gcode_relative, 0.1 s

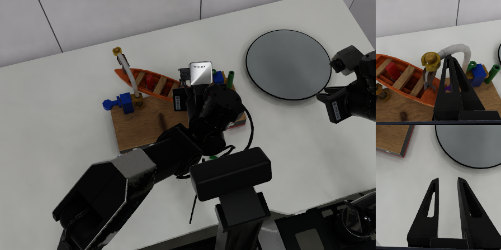R 231 -292 187, 68 18 -71, 26 -97 0, 22. L 357 -52 179, 95 -17 -26, -17 -98 0, 0. Camera -105 101 902, 43 -13 -89, -28 -96 0

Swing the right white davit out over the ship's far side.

T1 G91 G1 X0.0 Y0.0 Z0.0 A0.0 B0.0 C0.0 S20.8
T2 G91 G1 X1.6 Y0.7 Z0.6 A0.1 B0.0 C-0.5 S0.0
